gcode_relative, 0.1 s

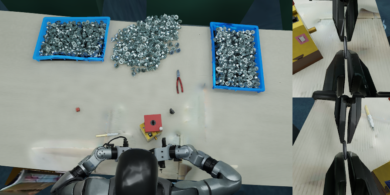R 150 -19 71, -4 87 -48, 98 14 16, 4. L 146 18 70, 11 -91 -41, -99 -7 -11, 4. Camera 42 -8 1158, 31 1 -95, 7 -100 1

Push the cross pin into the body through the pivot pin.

T1 G91 G1 X-0.3 Y-0.1 Z-0.8 A0.0 B0.0 C0.0 S0.0
T2 G91 G1 X0.0 Y0.1 Z-0.3 A0.0 B0.0 C0.0 S0.0
